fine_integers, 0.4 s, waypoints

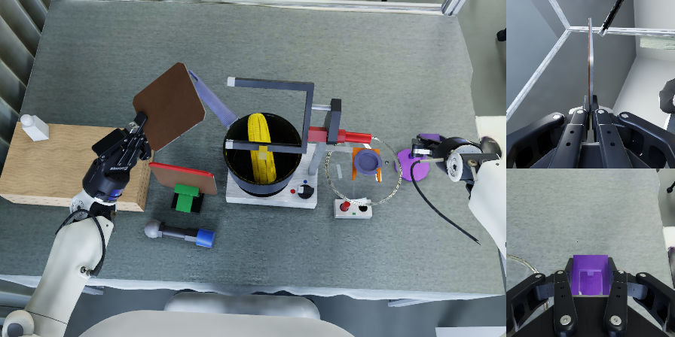R 529 -414 126, 62 1 -79, 2 -100 0, 45. L 467 174 306, 63 -54 56, 34 -46 -82, 5. Camera 122 -36 988, 36 1 -93, 4 -100 0
52947,-41389,12550,-29619,-326,-10267,4502,46665,17410,30603,-5813,10819,-21689,505

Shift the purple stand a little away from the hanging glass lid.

52935,-41389,12534,-29623,-336,-10276,0,47191,16783,32102,-2318,12386,-20650,0
